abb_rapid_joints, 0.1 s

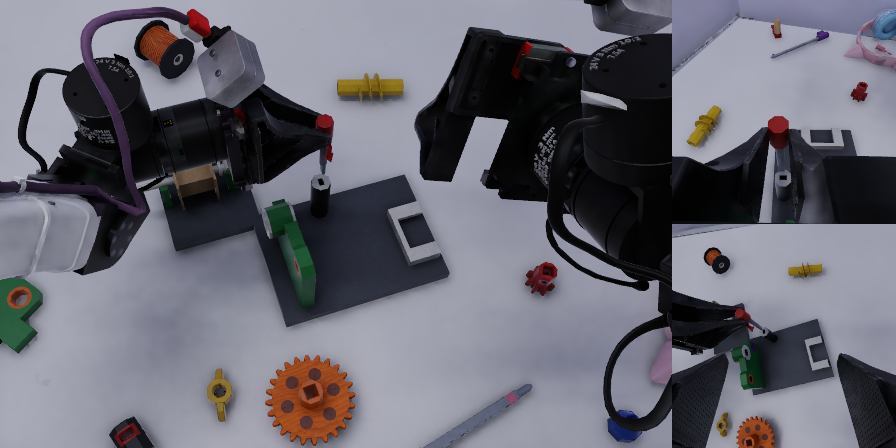R joints 37 66 67 -29 22 28, 306 -125 299, 88 21 -43, 10 -96 -26, 89. L joints -24 108 53 57 48 -1, 388 0 177, 32 -95 1, -95 -32 0, 15. Camera 3 12 706, 47 -5 -88, -1 -100 5
T_ROB_R: MoveAbsJ [37.4,66.1,67.4,-29.1,21.7,28.1], vmax, fine, tool0;
T_ROB_R: g_MoveTo 88.6;
T_ROB_L: MoveAbsJ [-23.9,108.3,52.6,56.5,48.1,-0.8], vmax, fine, tool0;
T_ROB_L: g_MoveTo 15.0;

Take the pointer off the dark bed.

T_ROB_L: MoveAbsJ [-23.8,108.4,52.6,56.1,48.4,-0.3], vmax, fine, tool0;
T_ROB_L: g_MoveTo 0.0;
